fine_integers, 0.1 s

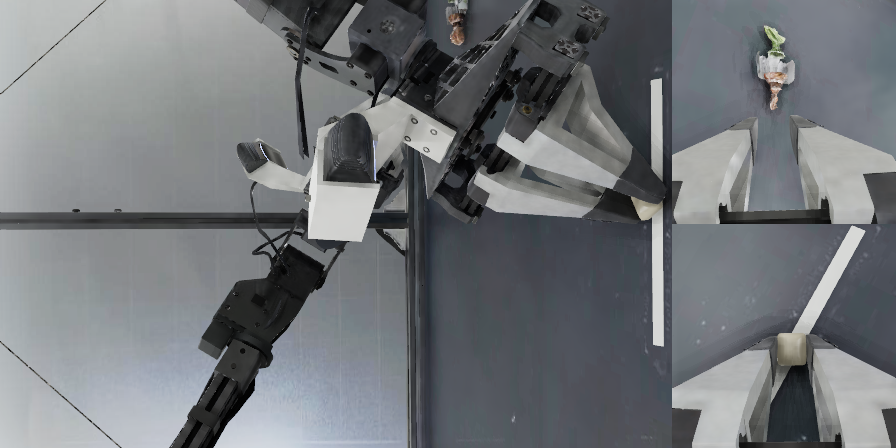R 6 -10 15, -31 54 -78, 87 50 0, 15. L 299 -118 58, -11 -85 -51, -87 -16 47, 19. Camera -300 1 232, 99 1 -17, -17 1 -99
577,-1006,1475,-12673,-21778,-4413,1477,29869,-11783,5836,18169,-11537,5120,1858

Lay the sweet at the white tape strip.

600,-736,1769,-12622,-21730,-4484,1144,30591,-11583,7237,18067,-11471,5357,1978
